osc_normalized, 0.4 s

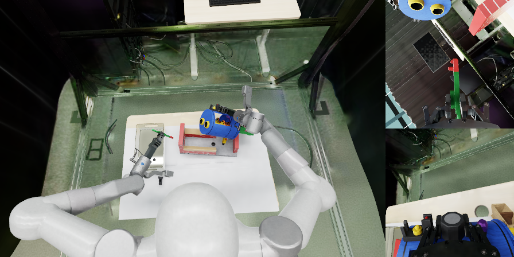R 628 -168 198, 67 36 -65, 0 -87 -49, 34. L 479 150 248, 89 -44 -14, 14 55 -82, 14. Camera 30 4 1229, 43 -1 -90, -6 -100 -2

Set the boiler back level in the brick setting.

[-0.044, 0.050, 0.088, -0.065, -0.092, -0.043, 1.00, 0.000, 0.000, 0.000, 0.000, 0.000, 0.000, 1.00]
